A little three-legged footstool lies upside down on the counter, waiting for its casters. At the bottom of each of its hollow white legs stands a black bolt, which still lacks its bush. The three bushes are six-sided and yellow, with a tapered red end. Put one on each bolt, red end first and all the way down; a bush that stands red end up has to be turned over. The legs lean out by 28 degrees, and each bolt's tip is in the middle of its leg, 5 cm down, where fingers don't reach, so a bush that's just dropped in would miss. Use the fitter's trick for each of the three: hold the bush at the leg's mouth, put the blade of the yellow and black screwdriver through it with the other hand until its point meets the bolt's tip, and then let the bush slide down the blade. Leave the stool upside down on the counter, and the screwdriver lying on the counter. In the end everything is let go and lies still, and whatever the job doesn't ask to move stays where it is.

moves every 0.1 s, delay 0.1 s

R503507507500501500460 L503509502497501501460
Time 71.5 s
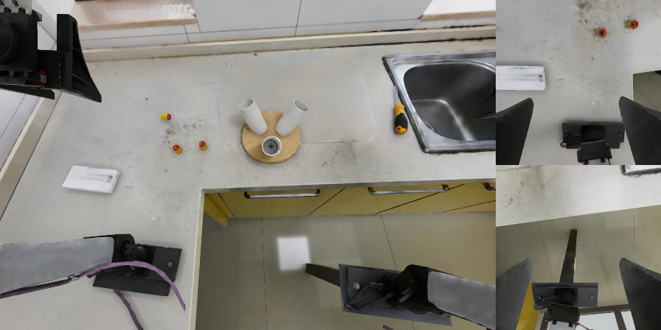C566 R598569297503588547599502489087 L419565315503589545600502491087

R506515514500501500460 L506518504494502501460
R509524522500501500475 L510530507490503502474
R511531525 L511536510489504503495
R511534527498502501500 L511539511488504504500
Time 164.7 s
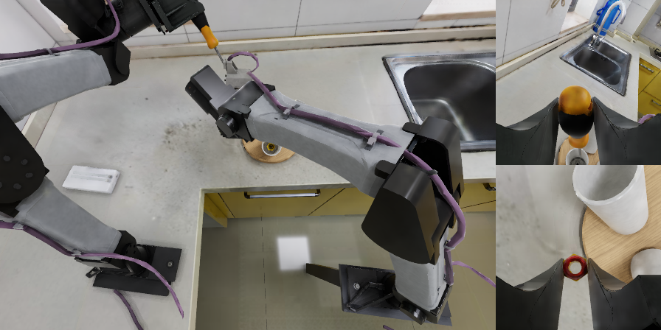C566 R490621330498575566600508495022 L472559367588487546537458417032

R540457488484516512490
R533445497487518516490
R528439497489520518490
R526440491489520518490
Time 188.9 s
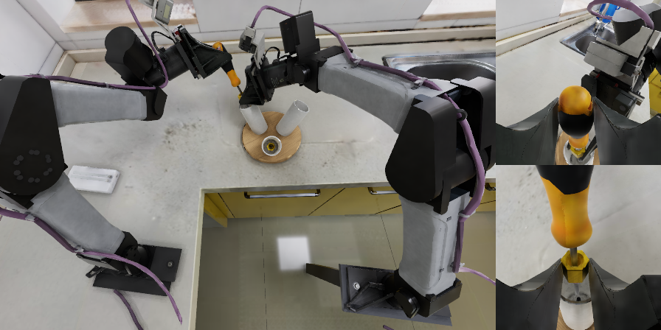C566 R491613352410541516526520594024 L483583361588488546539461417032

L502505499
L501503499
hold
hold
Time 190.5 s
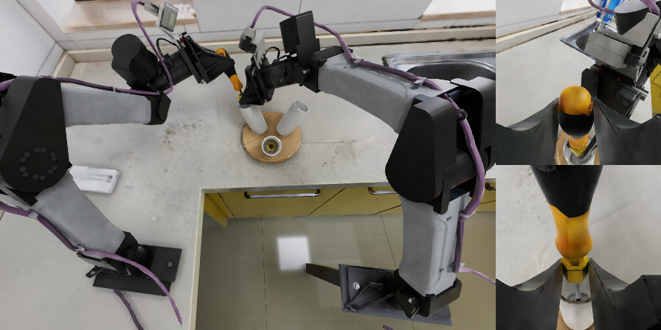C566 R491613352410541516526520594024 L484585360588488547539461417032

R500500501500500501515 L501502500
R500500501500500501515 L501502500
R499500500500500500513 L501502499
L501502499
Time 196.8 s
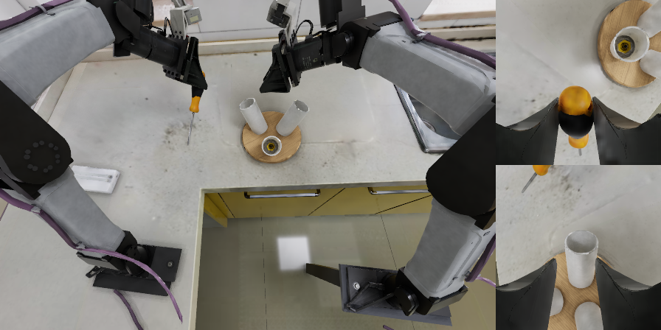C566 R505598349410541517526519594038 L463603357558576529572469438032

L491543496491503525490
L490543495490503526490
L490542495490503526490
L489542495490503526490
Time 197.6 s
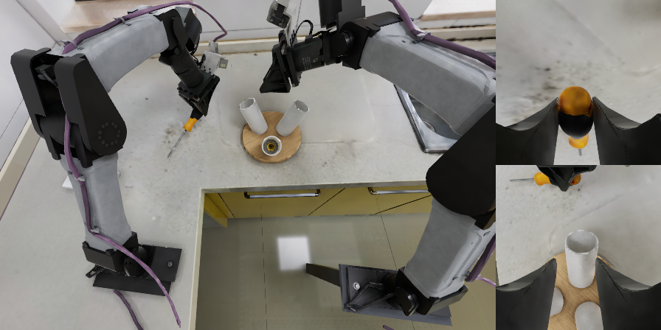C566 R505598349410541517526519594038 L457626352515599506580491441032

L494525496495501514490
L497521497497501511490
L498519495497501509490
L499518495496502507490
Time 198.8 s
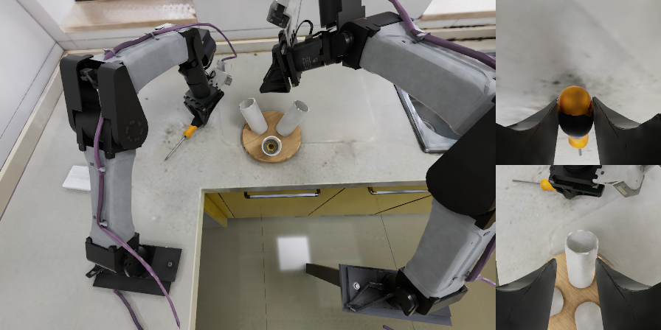C566 R505598349410541517526519594038 L454636353500600500581500441032

L502513492497502503490
L502513491496502503490
L502513491496502503490
L501512491496502503490
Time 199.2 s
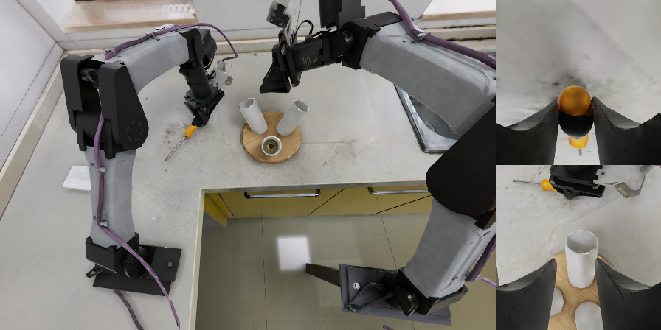C566 R505598349410541517526519594038 L455637353499600500581501441032

L500510493497501502490
L499505496
hold
hold
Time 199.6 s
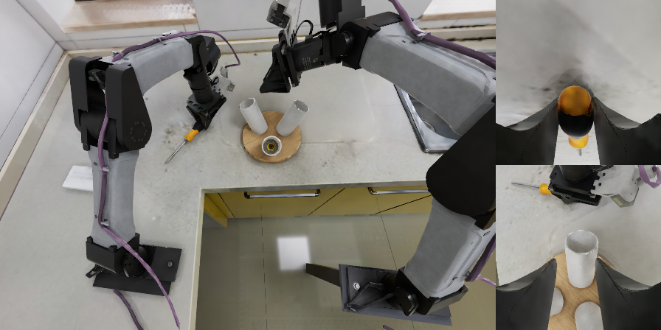C566 R505598349410541517527519594038 L455639350497600497580500440032

hold
L500500501500500500528
L500500500500500500528
L500500501500500500525
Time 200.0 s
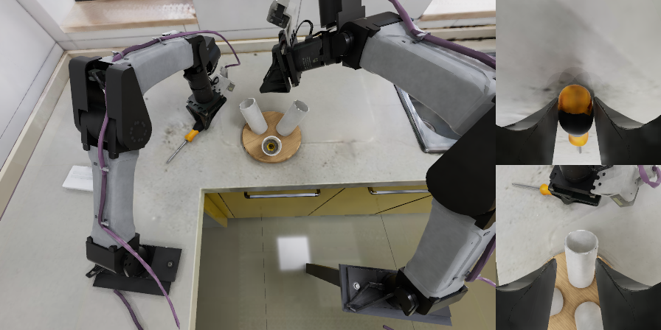C566 R505598349410541517527519594038 L455639351497600497580501440046

hold
hold
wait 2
L500494501
L500487501
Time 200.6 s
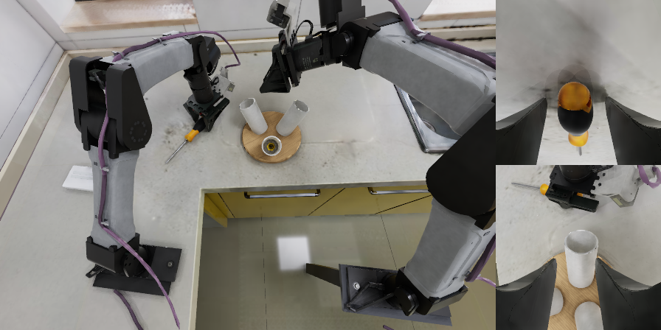C566 R505598349410541517527519594038 L455640350497600497580501440059

L501473503
L501461504
L502454506504500499500
L502451506504500499500
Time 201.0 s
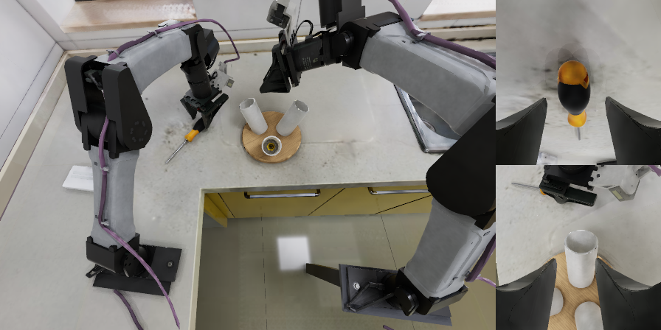C566 R505598349410541517527519594038 L455632350496600495580500440059

L502459505504500499500
L502469506504500499500
L501484503
L501493502
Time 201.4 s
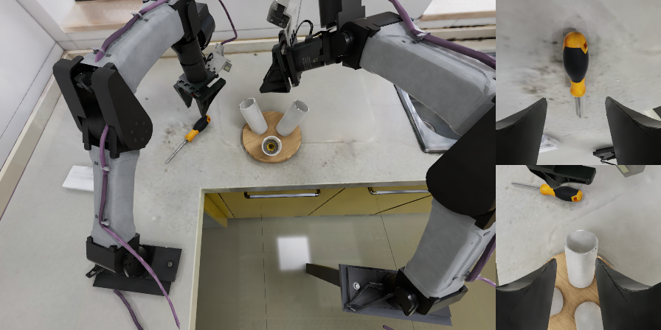C566 R505598349410541517527519594038 L455620351497600497580501440059

L501497501
L500498500
L500497500
L500497500
L501497500
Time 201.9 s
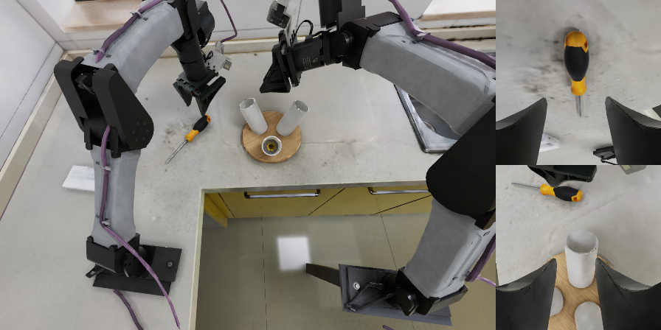C566 R505598349410541517527519594038 L455619351497600498580501440059

L501498501
hold
hold
hold
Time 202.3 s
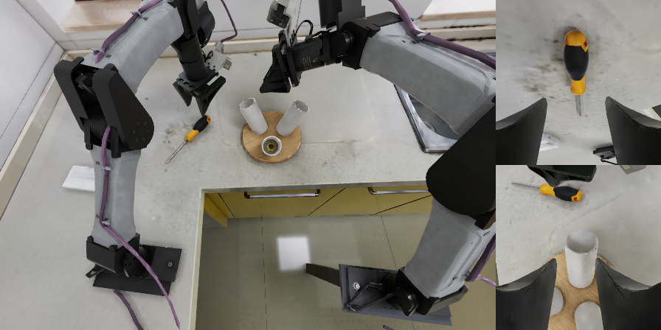C566 R505598349410541517527519594038 L455619351497600498580501440059

hold
hold
hold
hold
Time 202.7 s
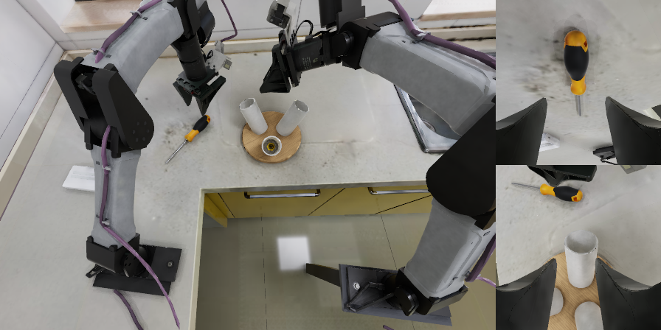C566 R505598349410541517527519594038 L455619351497600498580501440059

hold
hold
hold
hold
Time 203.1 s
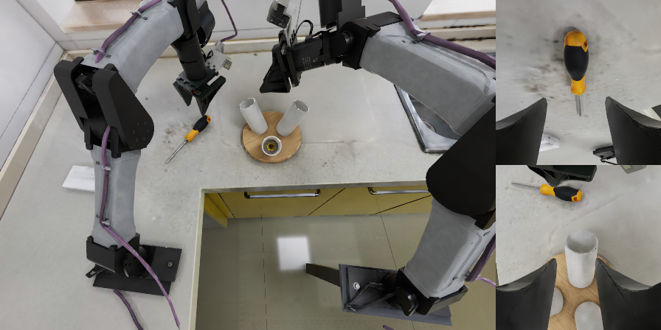C566 R505598349410541517527519594038 L455619351497600498580501440059

hold
hold
hold
hold
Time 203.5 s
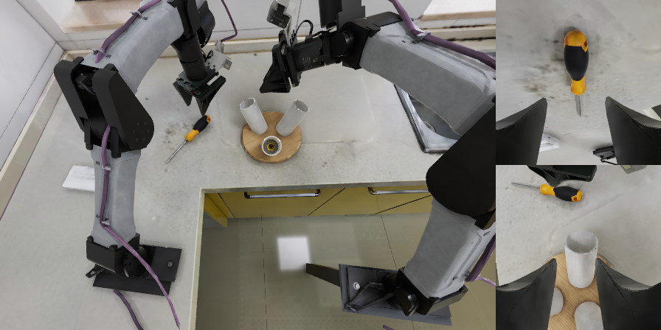C566 R505598349410541517527519594038 L455619351497600498580501440059

done
